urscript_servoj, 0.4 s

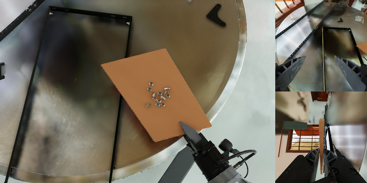R joints -92 -31 14 -93 143 -23 61, 283 -162 90, 89 46 -2, -1 -1 -100, 6. L joints 69 -16 -60 -110 -91 52 20, 460 297 217, 54 -16 -82, -26 -97 1, 83. Camera 91 -14 874, 36 -5 -93, -14 -99 0
servoj([-1.6120, -0.5487, 0.2436, -1.6223, 2.4925, -0.4007, 1.0662]) # right
rq_move(237) # right
servoj([1.1973, -0.2742, -1.0463, -1.9259, -1.5865, 0.8998, 0.3497]) # left
rq_move(0) # left

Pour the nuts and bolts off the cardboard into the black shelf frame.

servoj([-1.4840, -0.6202, 0.2214, -1.6370, 2.3993, -0.3601, 0.9012]) # right
rq_move(255) # right
